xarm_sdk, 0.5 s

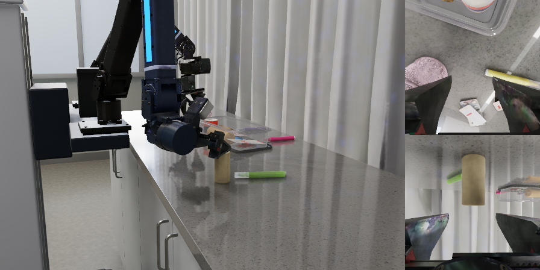R 230 -413 95, 89 33 -31, -35 94 -1, 74. L 369 203 89, 5 2 -100, -91 -42 -6, 60. Camera -118 -1252 311, 34 92 -20, 94 -35 0
right.set_servo_cartesian([229.8, -413.1, 95.2, -179.1, 71.8, -158.8])
right.set_gripper_position(751)
left.set_servo_cartesian([369.5, 203.2, 88.8, -176.8, -0.1, -65.1])
left.set_gripper_position(606)

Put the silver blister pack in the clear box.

right.set_gripper_position(745)
left.set_servo_cartesian([348.4, 250.4, 82.1, -178.0, -0.7, -61.5])
left.set_gripper_position(660)
